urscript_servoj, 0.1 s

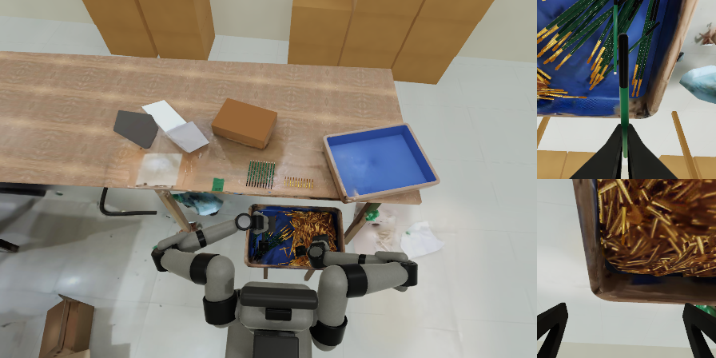R joints -46 60 -93 -132 -41 73 -65, 266 -218 -72, 3 -31 -95, 100 8 1, 89. L joints -33 51 -59 -129 -67 -21 -79, 368 59 -28, 29 4 -96, -8 100 2, 4. Camera -97 32 1214, 49 1 -87, 5 -100 2
servoj([-0.8050, 1.0559, -1.6243, -2.3018, -0.7176, 1.2713, -1.1287]) # right
rq_move(2) # right
servoj([-0.5825, 0.8861, -1.0314, -2.2447, -1.1616, -0.3650, -1.3856]) # left
rq_move(244) # left

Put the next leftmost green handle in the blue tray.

rq_move(0) # right
servoj([-0.5260, 0.8152, -1.0618, -2.1677, -1.2513, -0.3667, -1.3420]) # left
rq_move(255) # left
